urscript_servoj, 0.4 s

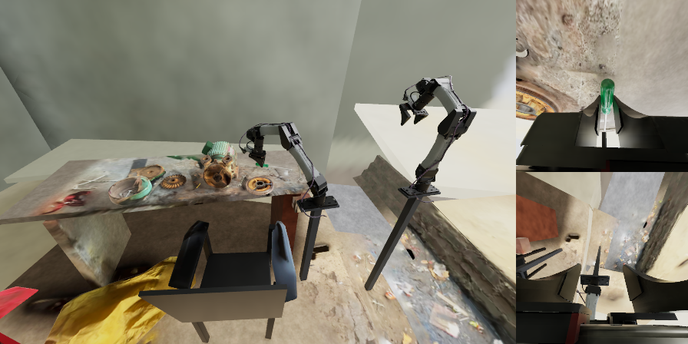R joints -10 86 111 -87 -6 -11, 280 -347 314, 48 3 -88, 4 -100 -1, 87. L joints 30 140 122 -66 -3 -33, 413 537 31, 7 9 -99, 89 -45 2, 23. Camera -780 768 769, 82 -14 -55, -17 -99 0
servoj([-0.1802, 1.4997, 1.9303, -1.5129, -0.1116, -0.1909]) # right
rq_move(0) # right
servoj([0.5254, 2.4413, 2.1321, -1.1502, -0.0443, -0.5780]) # left
rq_move(189) # left

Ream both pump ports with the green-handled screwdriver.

servoj([0.5122, 2.4477, 2.0556, -1.1405, -0.0543, -0.5817]) # left
rq_move(255) # left
